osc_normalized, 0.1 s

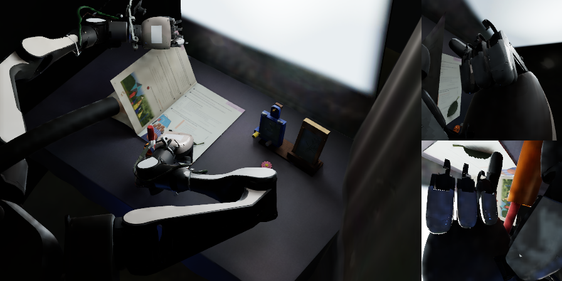R 329 60 51, -8 44 -89, -98 -18 0, 51, tips 20 108 76, 23 32 83, 9 71 10, 26 66 -2, 39 65 -17. L 648 297 181, 40 -11 -91, 43 -85 30, 28, tips 37 -91 76, 35 -32 80, 25 -66 19, 40 -65 2, 52 -63 -12. Camera -208 -462 1119, 51 36 -79, 58 -82 0

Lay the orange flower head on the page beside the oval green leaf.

[-0.005, -0.001, -0.026, 0.000, 0.000, 0.000, -0.24, 0.000, 0.000, 0.000, 0.000, 0.000, 0.000, 0.000, 0.000, 0.000, 0.000, 0.000, 0.000, 0.000, 0.000, 0.000, 0.000, 0.000, 0.000, 0.000, 0.000, 0.000, 0.47, 0.000, 0.000, 0.000, 0.000, 0.000, 0.000, 0.000, 0.000, 0.000, 0.000, 0.000, 0.000, 0.000, 0.000, 0.000]
